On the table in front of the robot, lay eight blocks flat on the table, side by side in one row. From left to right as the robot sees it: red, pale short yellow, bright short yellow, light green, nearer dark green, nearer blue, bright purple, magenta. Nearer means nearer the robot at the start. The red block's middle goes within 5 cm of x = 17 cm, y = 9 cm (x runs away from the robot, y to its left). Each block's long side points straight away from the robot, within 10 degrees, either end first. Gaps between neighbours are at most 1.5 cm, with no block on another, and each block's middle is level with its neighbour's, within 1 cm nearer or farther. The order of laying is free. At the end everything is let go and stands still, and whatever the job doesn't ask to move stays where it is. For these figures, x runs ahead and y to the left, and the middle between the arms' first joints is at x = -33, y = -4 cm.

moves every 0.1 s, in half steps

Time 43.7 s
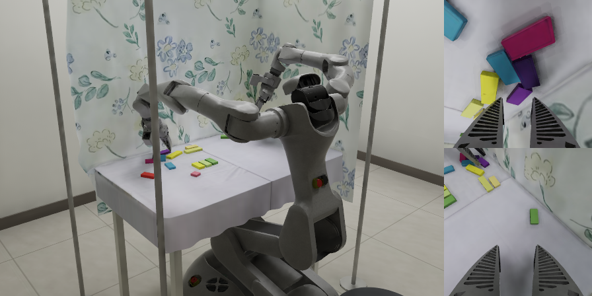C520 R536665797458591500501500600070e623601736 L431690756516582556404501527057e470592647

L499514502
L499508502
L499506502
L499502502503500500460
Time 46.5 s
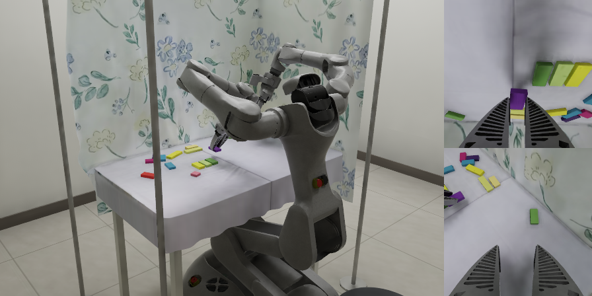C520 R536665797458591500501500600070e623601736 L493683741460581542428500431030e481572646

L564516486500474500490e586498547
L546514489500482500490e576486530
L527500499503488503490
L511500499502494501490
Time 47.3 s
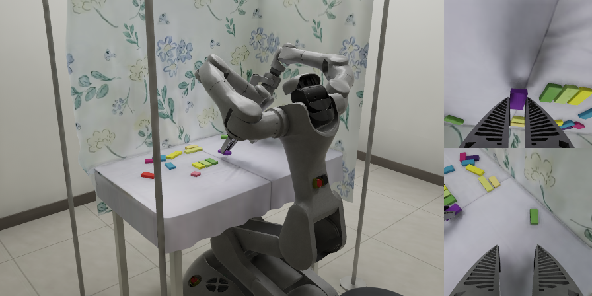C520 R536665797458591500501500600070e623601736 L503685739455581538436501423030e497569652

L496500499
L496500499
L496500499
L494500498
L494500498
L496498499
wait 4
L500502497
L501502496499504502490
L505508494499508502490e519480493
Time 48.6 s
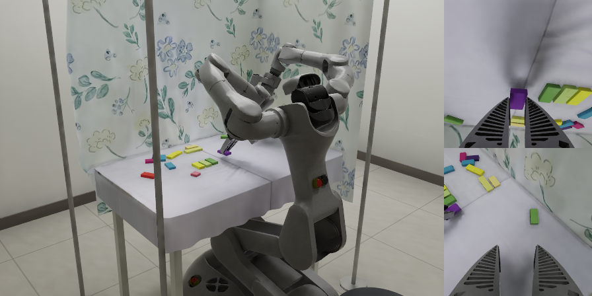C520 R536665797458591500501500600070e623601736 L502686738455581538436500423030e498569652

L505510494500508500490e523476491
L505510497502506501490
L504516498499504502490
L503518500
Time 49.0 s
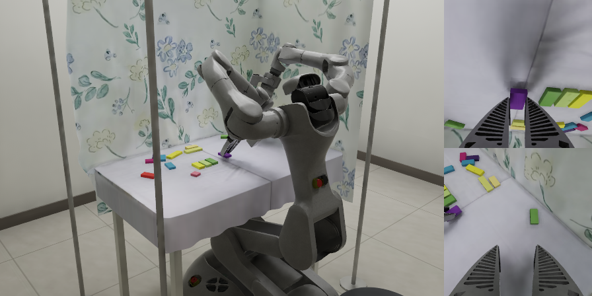C520 R536665797458591500501500600070e623601736 L503688738456581539433500425030e500567651

L503516503
L502510501e516496500
L503506500e517492499
L503500503502502501514
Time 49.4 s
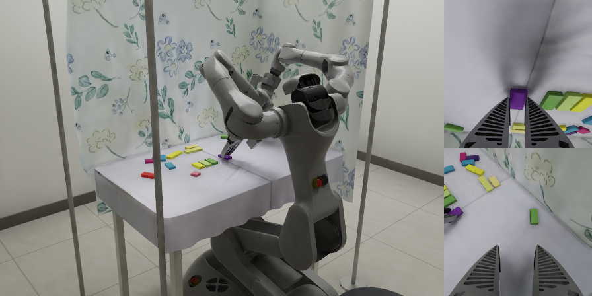C520 R536665797458591500501500600070e623601736 L503690738457581539433500426030e502567652

L502500501502502501514
L500500500500500500512
hold
hold
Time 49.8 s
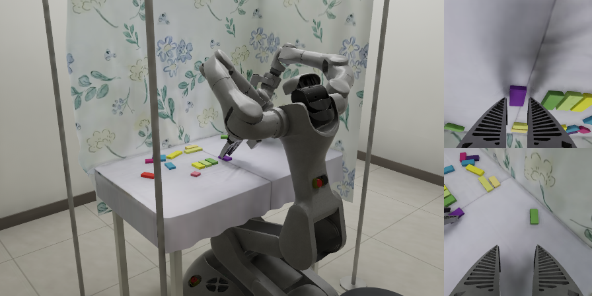C520 R536665797458591500501500600070e623601736 L503690738457581539433500426042e502566652

hold
hold
L501492498
L501482498
L500474503
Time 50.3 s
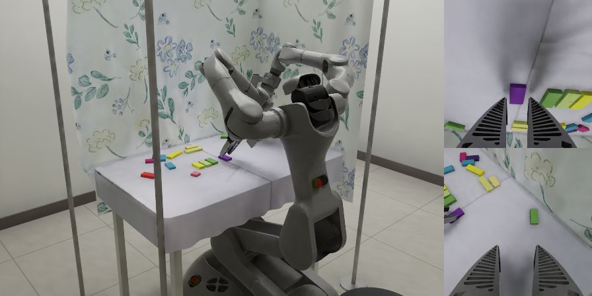C520 R536665797458591500501500600070e623601736 L503688738457581539433500426042e502565651

L497472503
L483474517498504499534
L467476530500506497533e489482485
L435480555498512496518e472494487
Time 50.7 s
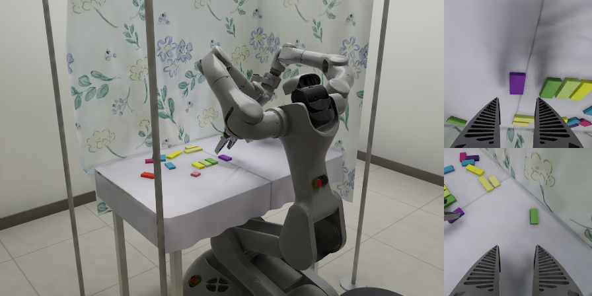C520 R536665797458591500501500600070e623601736 L498684742459582540430500429073e500564649

L415484572495516496500
L400492581494516495500
L400500581494518492500
L404504576492516494500
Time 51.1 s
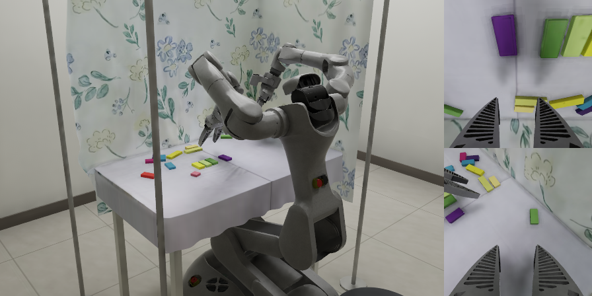C520 R536665797458591500501500600070e623601736 L482682757467585541422500437075e493567649

L409508570492514494500
L432514555494512495500e498578540
L448518540493510496500e513580540
L471522525494508495500
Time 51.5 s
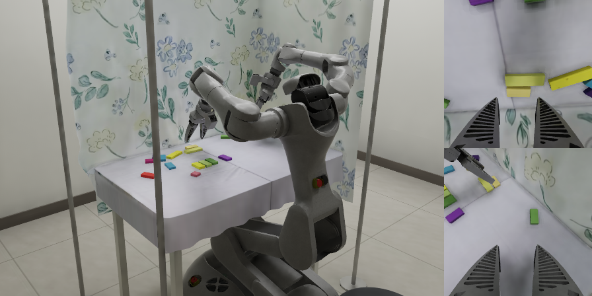C520 R536665797458591500501500600070e623601736 L465682770473588540417500444075e493582657

L484522516497506497500
L494516510
L495514506
L496512505e530536517
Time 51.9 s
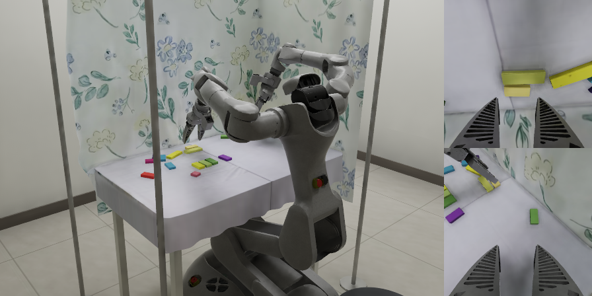C520 R536665797458591500501500600070e623601736 L462685772475588540416500445075e498589661

L497512503e528534516
L506498508e516524509
L506498505e505518507
L503498503e499516504
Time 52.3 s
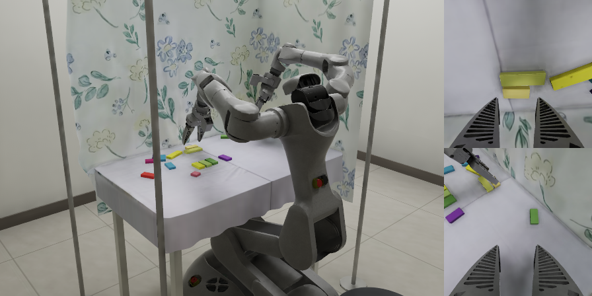C520 R536665797458591500501500600070e623601736 L462686772474588540416500446075e502592662

Le497516503
L502498504e496516502
L503496505e495516503
Le495516503
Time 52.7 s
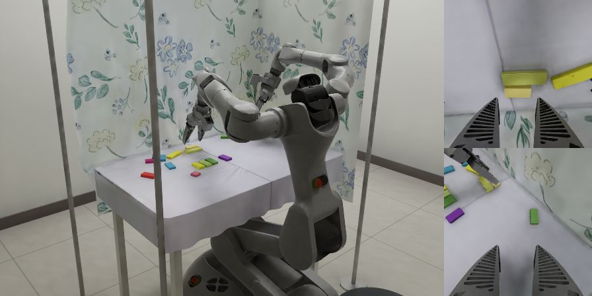C520 R536665797458591500501500600070e623601736 L463686773475588540416500446075e502592662

L497504497e495516503
Le495516503
Le495514503
Le496514502
Le496514502
Le496514502
Le495514503
Le495514503
Le495514503
Le495514503
Le495514503
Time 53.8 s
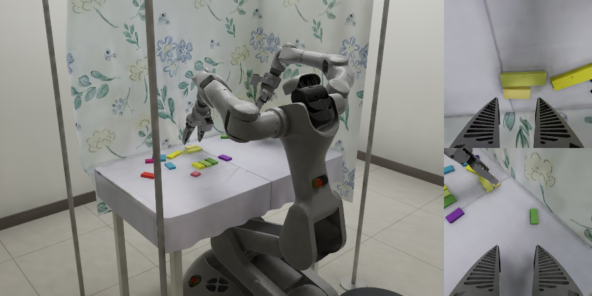C520 R536665797458591500501500600070e623601736 L462686772475588540416500446075e502592662

Le495514503
Le495516503
L502506501498500499500e516526509
L500512503e518532510
L512520505
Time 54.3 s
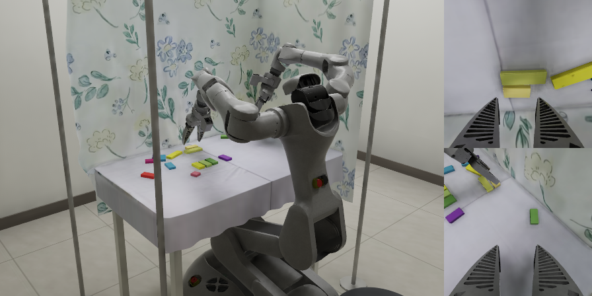C520 R536665797458591500501500600070e623601736 L462687773475588540416500446075e504595664

L507530498
L504524498
L504518498e493504499
L504514498e491498498
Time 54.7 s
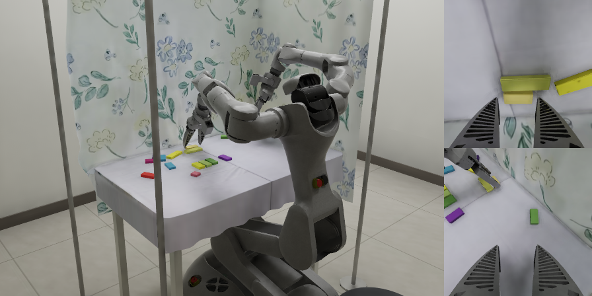C520 R536665797458591500501500600070e623601736 L463690773475588540416500446075e505598664

L500510497
L497508497500500500465
L497504500500500500465
L497502500500500500483
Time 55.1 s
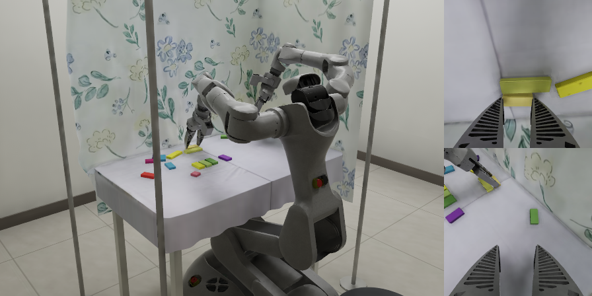C520 R536665797458591500501500600070e623601736 L463691773475588540416500446056e504597664

L498500499500500500485
L501502498500502500485
L501502498500502500485
L498488499
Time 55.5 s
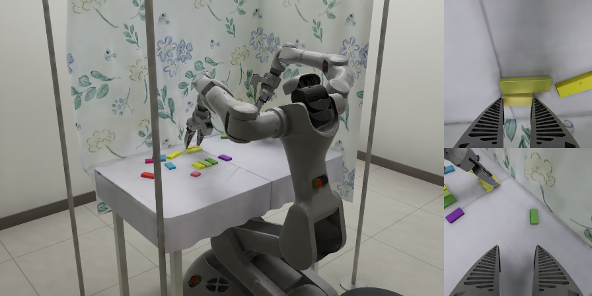C520 R536665797458591500501500600070e623601736 L463691773476589540415500447056e503596664

L498476499e503494500
L497468500e504494501
L503462503502498501490
L503468490500492500490
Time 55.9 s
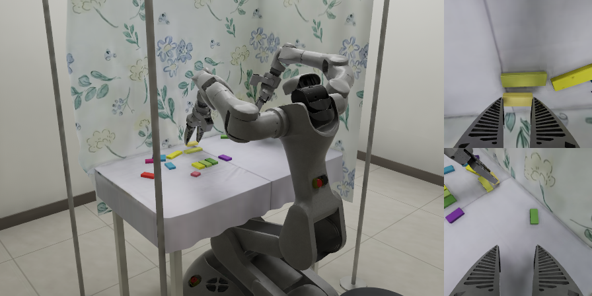C520 R536665797458591500501500600070e623601736 L463686772475589539416500446056e502593662

L501472483500486500490
L496474465500470500490e420444461
L497480448500458500490e416450457
L490496413500436500490e433456462
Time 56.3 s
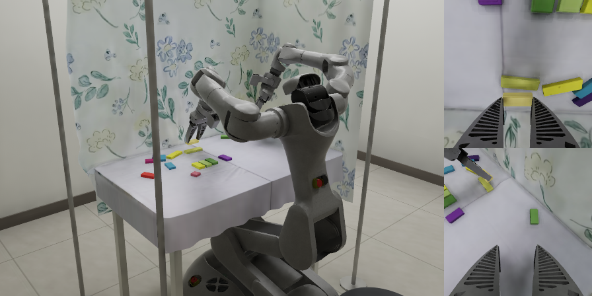C520 R536665797458591500501500600070e623601736 L464682763466589532431499427055e493582657

L494502398500426500490
L501496393502420501490
L505496392502418501490
L508498394502420501490e556476508
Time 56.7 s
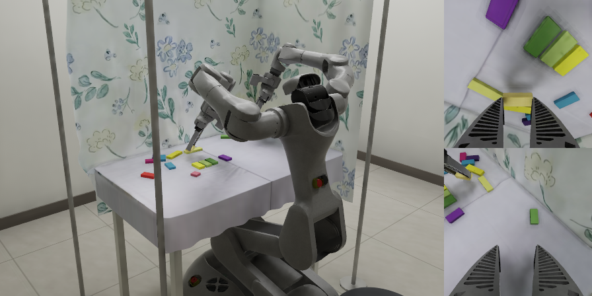C520 R536665797458591500501500600070e623601736 L463683740455589507482499402055e493578655

L511500397500420500490e585474514
L505488410502426504490
L505488420503432505490
L504494427502440504490
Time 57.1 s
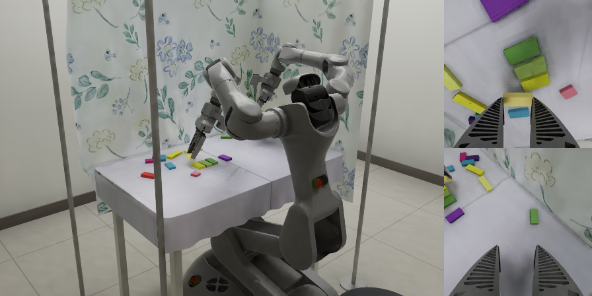C520 R536665797458591500501500600070e623601736 L465684720457589483535498406055e507576658

L503496437502448504490
L502500452502460504490
L502502460500468503490
L503504471502476501490
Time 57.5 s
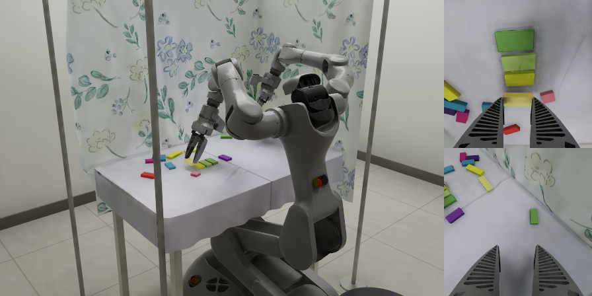C520 R536665797458591500501500600070e623601736 L466685709463588471559499420055e515578659

L502500486502484501490
L499502492500492500490
L500502497
hold
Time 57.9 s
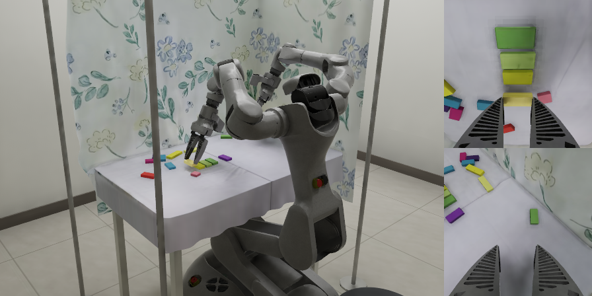C520 R536665797458591500501500600070e623601736 L466685707464588470563499423055e516579660

hold
hold
hold
L502504501502498501490
L502510504
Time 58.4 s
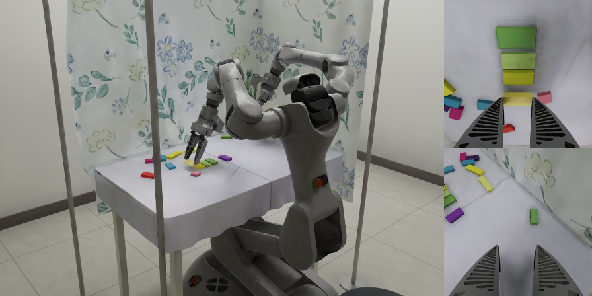C520 R536665797458591500501500600070e623601736 L466686708464588470564500423055e516579660

L505518504
L505524504500498500490
L500520503
L499516502
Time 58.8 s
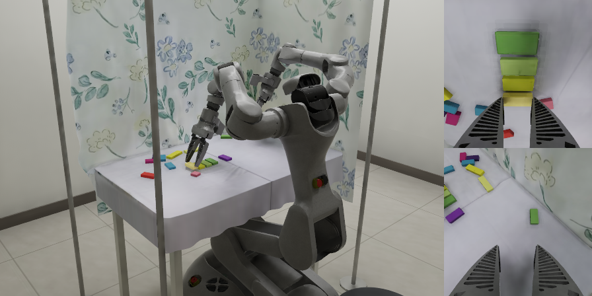C520 R536665797458591500501500600070e623601736 L467689708465589470565500424055e516582661

L497510500e487508502
L497506500e486504501
L502506494498498499514
L501504496498500499514
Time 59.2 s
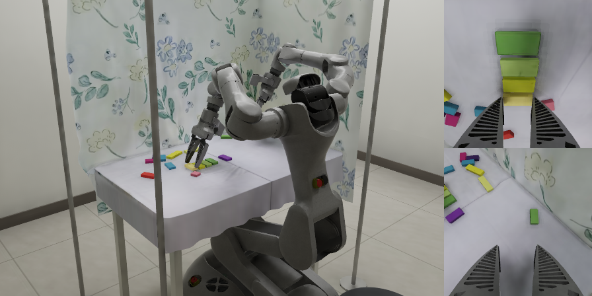C520 R536665797458591500501500600070e623601736 L466690708464588470565500424057e515582661

L500502500500500500512
hold
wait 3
L500494500
L500486500
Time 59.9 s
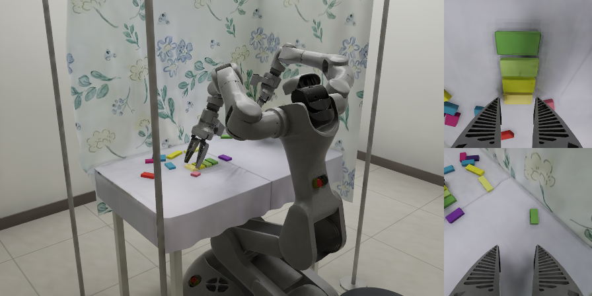C520 R536665797458591500501500600070e623601736 L466690708464588470565500424068e514582661

L500480500
L498480499
L486480504505506494510
L471480507510508488510
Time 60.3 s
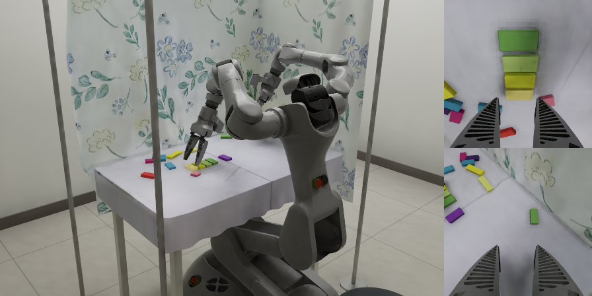C520 R536665797458591500501500600070e623601736 L466687709465589472564500423072e515579660

L444484508519512474505
L426490513524518465500
L426492511524516463500
L431498510521516466500
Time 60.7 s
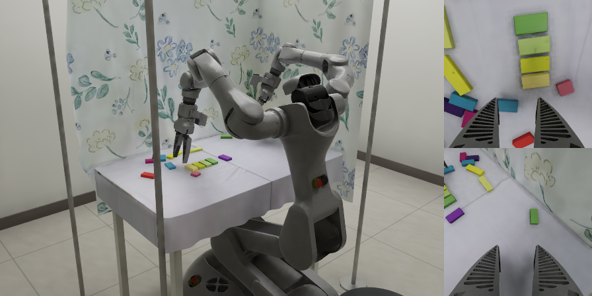C520 R536665797458591500501500600070e623601736 L452685712485598490553500415077e492567648

L444504505518512473500
L456508502514510478500
L469508503509506484500
L477508499505504488500
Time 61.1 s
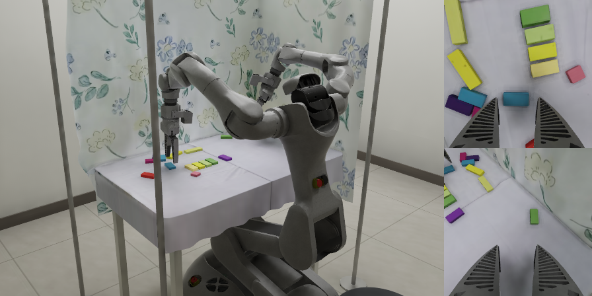C520 R536665797458591500501500600070e623601736 L444686713498600500547501412077e479568642

L488508498502502494500
L493506496
L497504497
L497504497
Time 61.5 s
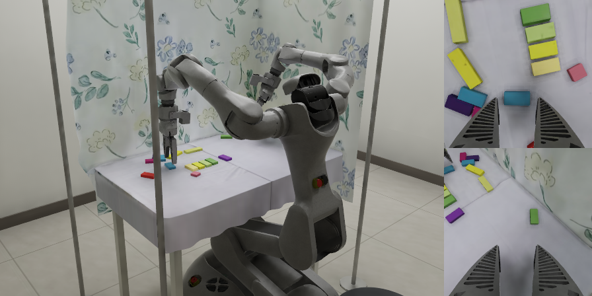C520 R536665797458591500501500600070e623601736 L443687713500600500547500412077e478569642

L497502497
L497502497
L497502497
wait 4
L500506500
L499514502
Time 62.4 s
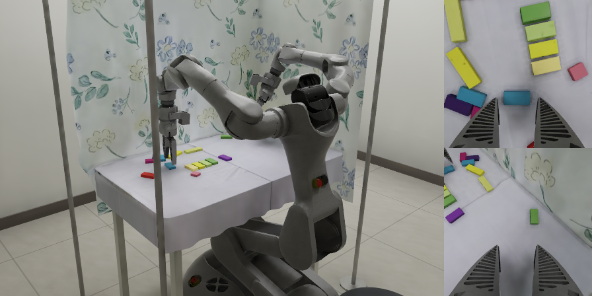C520 R536665797458591500501500600070e623601736 L443687713500600500547500412077e477570642

L499520502
L500522503
L502520501
L502516501
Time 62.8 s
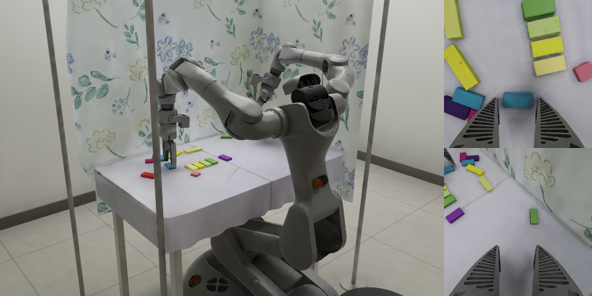C520 R536665797458591500501500600070e623601736 L442692713500600500547500412077e477572643

L502510501
L503506500
L500502500500502500463
L501502498500502500463
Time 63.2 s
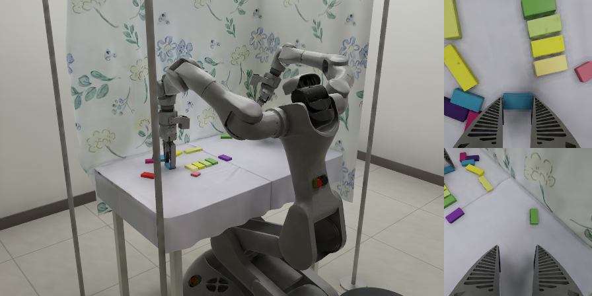C520 R536665797458591500501500600070e623601736 L442693714500600500546500411056e477572643

L501500498500502500482e509498505
L501500498500500500486e510498506
L502500501499500502486
L502500501500500500486
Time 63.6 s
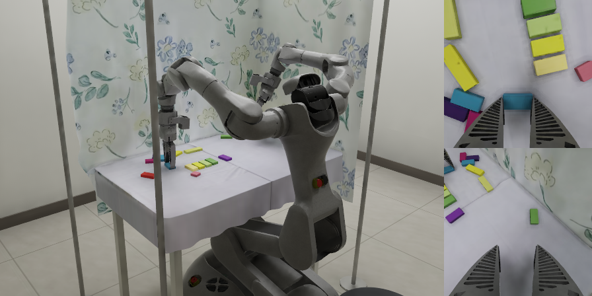C520 R536665797458591500501500600070e623601736 L442693714500600501546501411055e478572644

L503488500
L503476500
L504466501
L507464504
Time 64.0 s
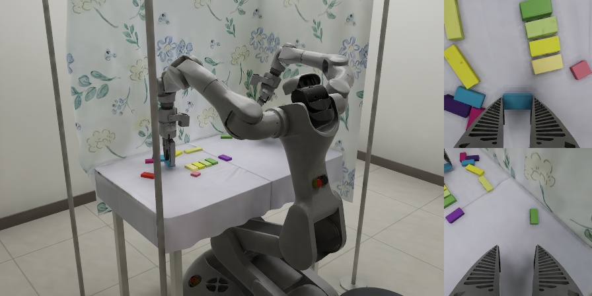C520 R536665797458591500501500600070e623601736 L442689713500600500546500411055e479570643

L527466512500498500490
L544468519500496500490
L579476527500492500490
L605482537500488500490
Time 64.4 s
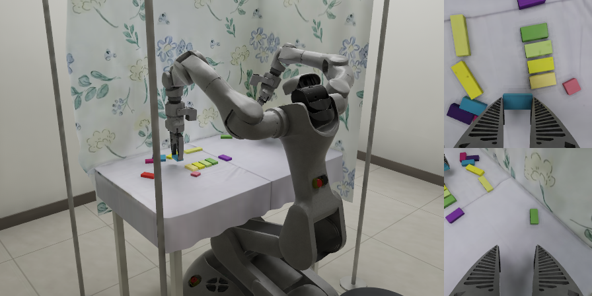C520 R536665797458591500501500600070e623601736 L453684717500600500550500414055e484567644

L615492540500488500490
L614498539499488502490
L609504535499488502490
L604506535500488503490e545510525
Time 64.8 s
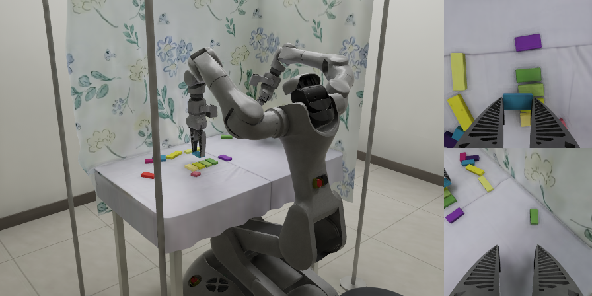C520 R536665797458591500501500600070e623601736 L476683725500600501558500418055e495566649

L590508529499490502490e536514523
L577512520497490500490
L564512517500492500490
L555512515500494500490
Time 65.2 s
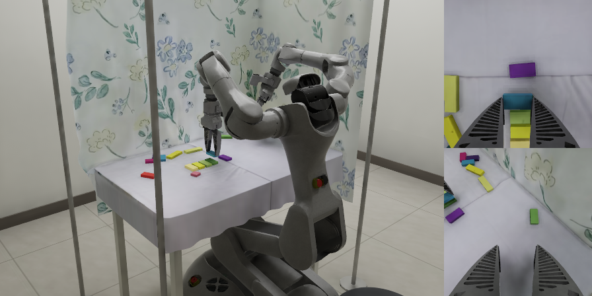C520 R536665797458591500501500600070e623601736 L490685730500600501563501422055e501569653

L539510509
L532510506
L521506502
L514504502e490508502
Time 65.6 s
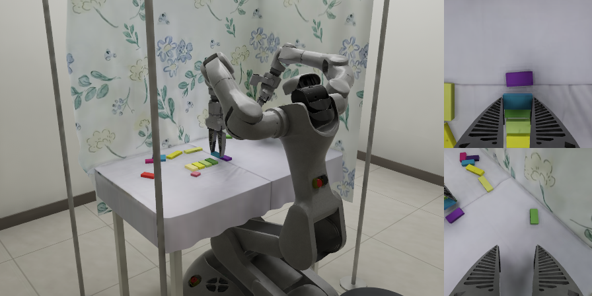C520 R536665797458591500501500600071e623601736 L494686732499600501563501422055e504571655

L508502499e489506501
L502504494
L501502496
L503500497
L503500497
L504500498
L504500498
L503502497
L503502497
L503502497
L504502498
L504500498
L503500497
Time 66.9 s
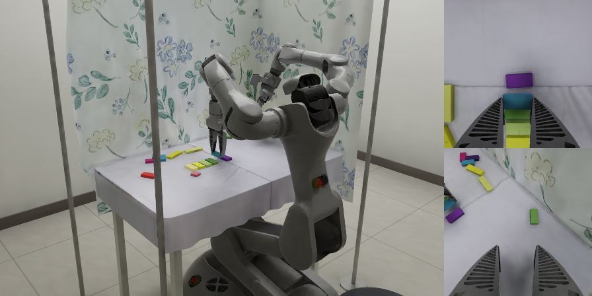C520 R536665797458591500501500600071e623601736 L495687732500600501563501423055e503571655

L503500497
L503500497
L503500497
L503500497
L503500497
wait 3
L501506498500498500490
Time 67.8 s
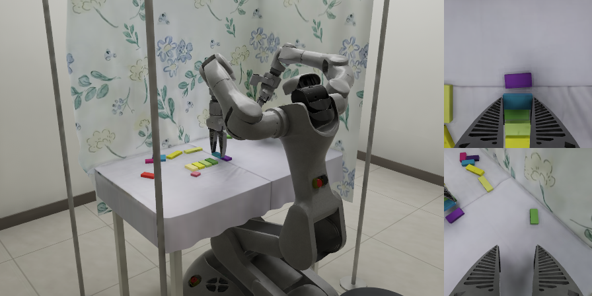C520 R536665797458591500501500600071e623601736 L495687732500600500564500423055e503572655

L500510500
L501518498
L503522497
L503520497
